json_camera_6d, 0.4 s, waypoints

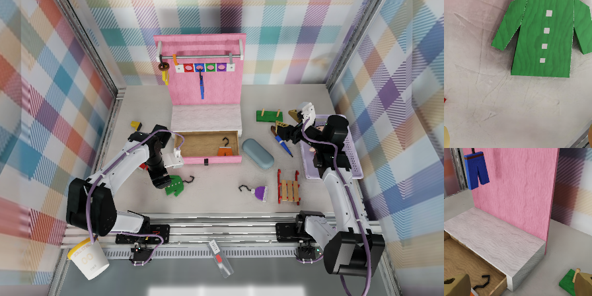R 216 -101 808, -64 -56 53, 76 -56 32, 61. L -244 104 923, -5 50 86, 44 79 -43, 82. Camera 954, -1 -50 -87
{"right": {"position": [0.216, -0.101, 0.808], "rotation": [-0.122, -0.608, -0.785, 0.762, -0.564, 0.319], "gripper": 0.061}, "left": {"position": [-0.244, 0.104, 0.923], "rotation": [0.896, -0.361, 0.260, 0.442, 0.787, -0.430], "gripper": 0.082}}

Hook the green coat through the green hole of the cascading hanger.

{"right": {"position": [0.216, -0.101, 0.808], "rotation": [-0.122, -0.609, -0.784, 0.762, -0.564, 0.319], "gripper": 0.060}, "left": {"position": [-0.235, 0.138, 0.942], "rotation": [0.920, -0.340, 0.194, 0.391, 0.799, -0.457], "gripper": 0.083}}
